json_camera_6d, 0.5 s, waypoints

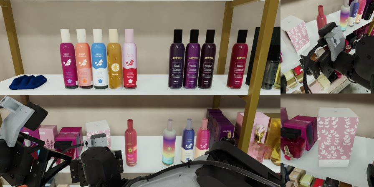R -140 199 587, -31 -16 94, 95 -11 30, 97. L -192 125 400, 50 17 85, 83 18 -53, 97. Camera 498, 0 -95 -32
{"right": {"position": [-0.140, 0.199, 0.587], "rotation": [-0.060, -0.981, -0.186, 0.947, -0.115, 0.299], "gripper": 0.097}, "left": {"position": [-0.192, 0.125, 0.400], "rotation": [0.239, -0.970, 0.050, 0.830, 0.177, -0.528], "gripper": 0.097}}

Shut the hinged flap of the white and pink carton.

{"right": {"position": [-0.141, 0.196, 0.587], "rotation": [-0.055, -0.980, -0.189, 0.947, -0.111, 0.300], "gripper": 0.098}, "left": {"position": [-0.192, 0.125, 0.401], "rotation": [0.238, -0.970, 0.050, 0.831, 0.177, -0.527], "gripper": 0.098}}
